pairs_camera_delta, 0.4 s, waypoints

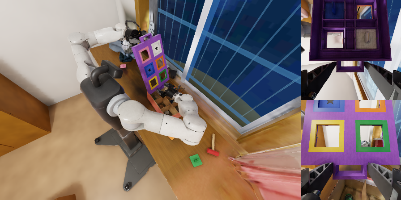R 77 -109 911, -71 -52 47, 70 -58 42, 76. L -42 -395 707, 72 48 -51, 69 -60 41, 81. Camera 913, 0 -58 -82

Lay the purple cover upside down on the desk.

R: position x=+0 y=+0 z=+0 rotation rx=+0.0 ry=+0.1 rz=+0.1 grip=-41 | L: position x=+15 y=+9 z=-13 rotation rx=-0.4 ry=-0.5 rz=+0.2 grip=+1
